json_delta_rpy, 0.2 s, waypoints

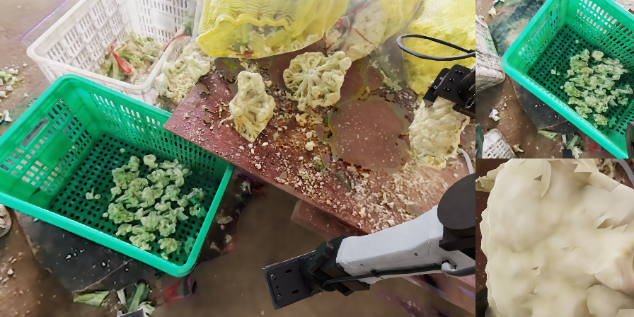R 227 -550 217, 7 -45 -89, -81 -55 21, 74. L 278 283 309, 48 2 -88, 3 -100 -1, 98. Camera 80 11 566, 35 -25 -90, -28 -95 15

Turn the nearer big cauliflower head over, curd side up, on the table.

{"right": {"position": {"x": -10.5, "y": 21.2, "z": 2.9}, "rotation": {"roll": 13.5, "pitch": -12.0, "yaw": -2.8}, "grip": 0.34}, "left": {"position": {"x": 0.0, "y": 0.0, "z": 0.1}}}
